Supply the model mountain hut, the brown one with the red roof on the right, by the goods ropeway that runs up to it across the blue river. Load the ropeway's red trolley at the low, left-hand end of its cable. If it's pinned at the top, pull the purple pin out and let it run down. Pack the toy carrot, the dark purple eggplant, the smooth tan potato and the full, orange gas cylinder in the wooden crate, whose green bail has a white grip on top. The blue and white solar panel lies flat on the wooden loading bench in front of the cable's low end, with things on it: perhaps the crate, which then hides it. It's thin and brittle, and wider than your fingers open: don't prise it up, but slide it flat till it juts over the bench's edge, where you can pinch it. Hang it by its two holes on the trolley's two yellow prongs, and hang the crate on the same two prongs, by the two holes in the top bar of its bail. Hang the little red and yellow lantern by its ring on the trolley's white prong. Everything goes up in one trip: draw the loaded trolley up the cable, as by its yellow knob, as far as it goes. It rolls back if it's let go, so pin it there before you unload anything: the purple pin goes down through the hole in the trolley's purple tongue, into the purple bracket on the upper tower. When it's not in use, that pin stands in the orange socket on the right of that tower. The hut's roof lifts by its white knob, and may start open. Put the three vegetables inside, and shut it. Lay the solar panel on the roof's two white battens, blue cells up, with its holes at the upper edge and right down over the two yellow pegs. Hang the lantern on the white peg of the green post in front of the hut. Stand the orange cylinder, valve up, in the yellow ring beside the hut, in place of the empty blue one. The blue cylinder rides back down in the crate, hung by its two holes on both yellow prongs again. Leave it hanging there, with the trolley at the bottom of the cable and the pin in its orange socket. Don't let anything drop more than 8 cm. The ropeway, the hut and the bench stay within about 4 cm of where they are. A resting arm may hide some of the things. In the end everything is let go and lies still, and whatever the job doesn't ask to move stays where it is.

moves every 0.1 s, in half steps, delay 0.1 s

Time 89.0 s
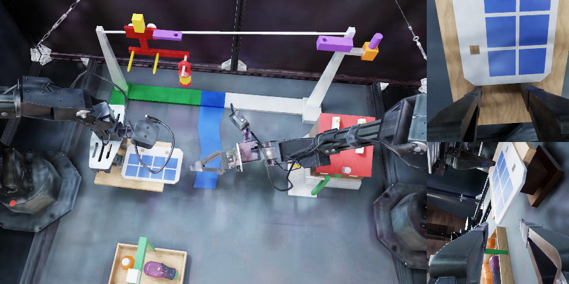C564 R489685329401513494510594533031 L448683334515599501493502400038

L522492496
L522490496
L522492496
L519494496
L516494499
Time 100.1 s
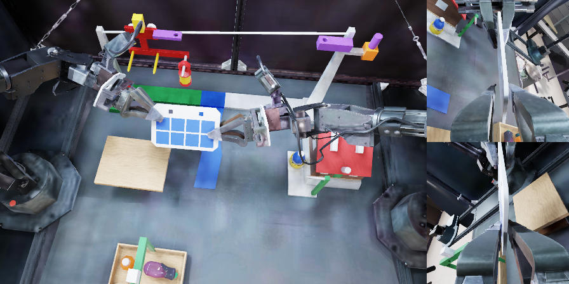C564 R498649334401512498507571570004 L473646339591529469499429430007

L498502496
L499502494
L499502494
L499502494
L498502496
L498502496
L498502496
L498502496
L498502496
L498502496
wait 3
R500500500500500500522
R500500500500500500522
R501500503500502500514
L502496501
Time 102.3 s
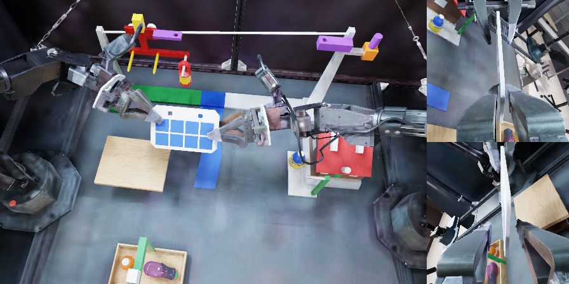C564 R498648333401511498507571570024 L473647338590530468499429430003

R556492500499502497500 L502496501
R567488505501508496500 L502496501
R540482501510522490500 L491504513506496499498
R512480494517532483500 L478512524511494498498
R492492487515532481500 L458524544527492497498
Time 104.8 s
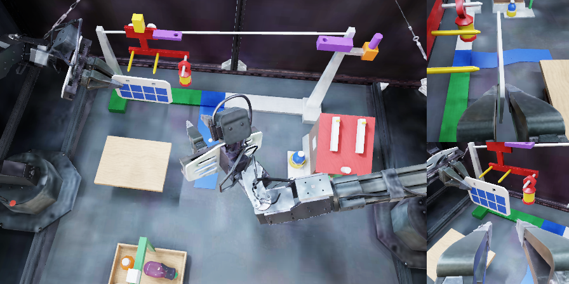C564 R492638335454519586589512545024 L446662371592538494495497400003

R462506513518528488500 L497498505
R470506508512518494500 L498498503
R477504506509510497500
R485500504506504499500
R491498503
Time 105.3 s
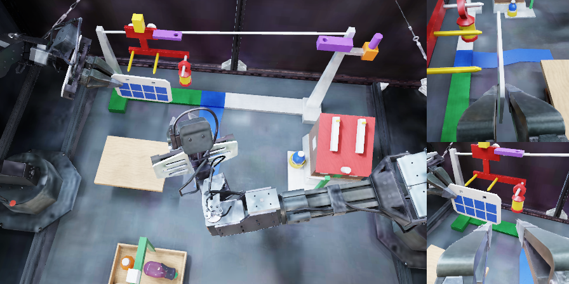C564 R486639337471514595596501530024 L446661372592538494495497400003

R495498504
R495500504
R495500504
R495500504
R496500502
R496500502
R498498503
R498496503
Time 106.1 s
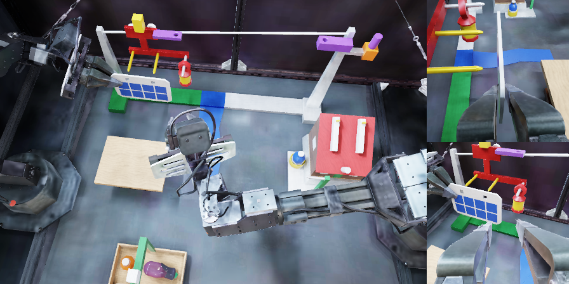C564 R486640337471514595596501529024 L445661372592538494495497400003

R498496503
R498498503
R498496503
R498496503
R498496503
R498496503
R498496503
R498498503
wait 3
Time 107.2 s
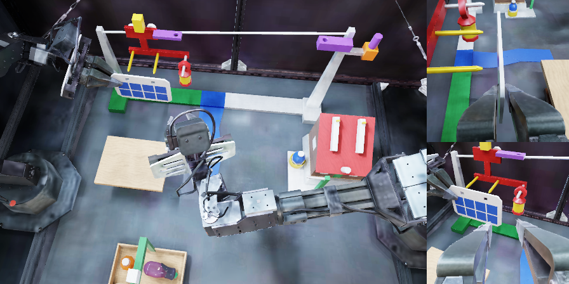C564 R486639337471512595596501530024 L445661372592538494495497400003

L500498507501498498498
L499498512
L499498516501496498498
L499496519501494498498
L501496520
L501498520
L500498517
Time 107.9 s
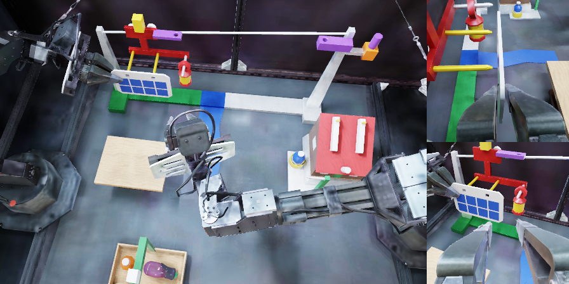C564 R485639337471512595596501530024 L445661374593537496497497400003

L500500517
L500498517
L501498516
L501498516
L500498517
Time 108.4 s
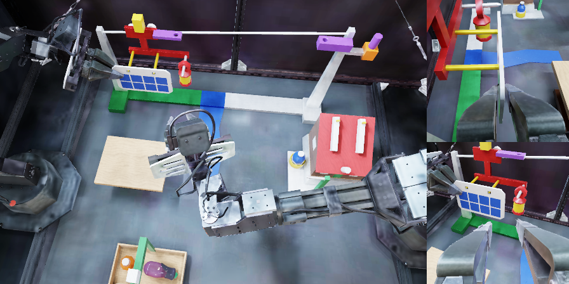C564 R485639337471512595596501530024 L445661378593537496498497400003

L501498516
L501500516
L502500518
L500498517
L501498516
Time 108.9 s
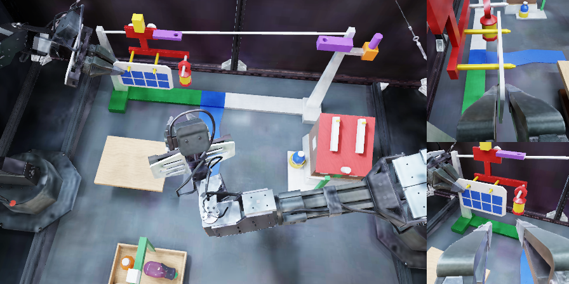C564 R485639337471512595596501530024 L446661381593537497498497400003

L500498517
L501498516
L501498516
L501498516
L501500513
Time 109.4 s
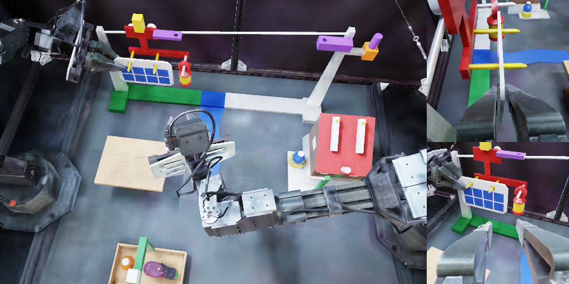C564 R485639337471512595596501530024 L446661384593537497498497400003

L500498507
hold
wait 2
R506498502503498499500 L499500502502500501514
R514496505504496498500 L499500502502500501513
R527496507507492497500 L483492503502500501509
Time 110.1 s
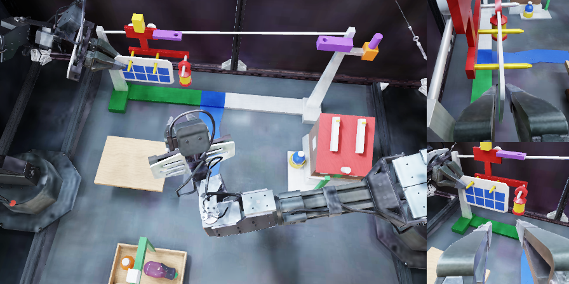C564 R485640337470512595595500530024 L446661385593537497498497400010

R539482510507488500500 L468486504
R550478515510482502500 L442474503
R557478520510478502500 L427464503
R563480522508474506500 L442466472498496506500
R566480521507470507500 L469474440494496515500
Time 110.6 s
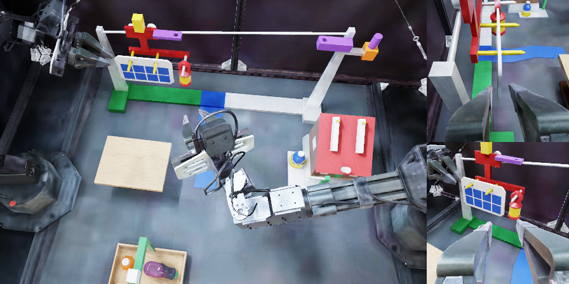C564 R493639339458506591591498542024 L436657385593538497499496400015

R570482519502464511500 L500484395488500528506
R572486518499460512500 L516494368484504537506
R581486520493454514500 L524500356485508546507
R587490522487450515500 L525506359487510550500
R599494525478452511505 L519508377493512546500
